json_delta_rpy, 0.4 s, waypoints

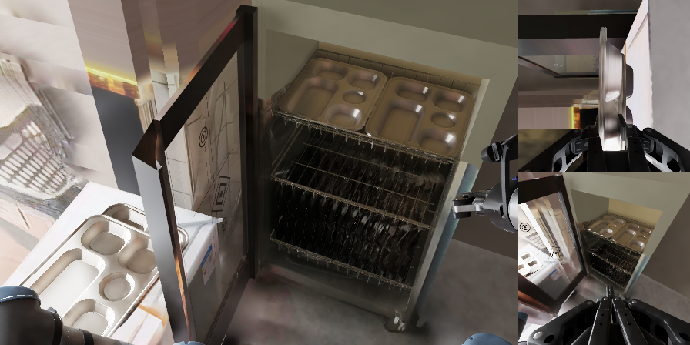R 107 -186 568, 74 -8 -67, -8 -100 3, 0. L 325 560 196, 67 -74 0, 0 0 -100, 32. Camera -353 298 1179, 69 -20 -69, -28 -96 0

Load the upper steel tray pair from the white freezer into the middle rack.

{"right": {"position": {"x": -0.1, "y": -0.1, "z": 0.0}}, "left": {"position": {"x": 33.3, "y": -0.6, "z": 182.4}, "rotation": {"roll": -1.5, "pitch": -1.3, "yaw": 0.0}, "grip": 0.00}}
